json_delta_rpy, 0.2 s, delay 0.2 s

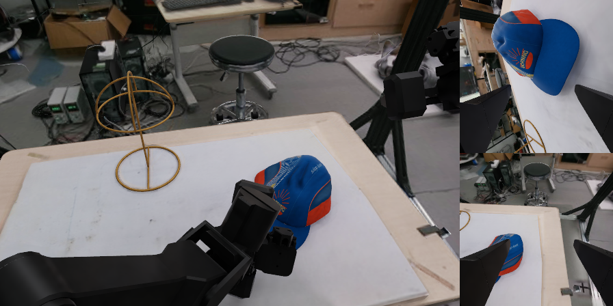R 351 -295 303, 77 2 -64, 4 -100 1, 86. L 298 -23 92, 68 -42 -60, -52 31 -80, 86. Camera -20 84 578, 73 -15 -67, -20 -98 0

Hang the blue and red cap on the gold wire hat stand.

{"left": {"position": {"x": 3.0, "y": -4.1, "z": -7.1}, "rotation": {"roll": -0.2, "pitch": -0.3, "yaw": -0.3}}}
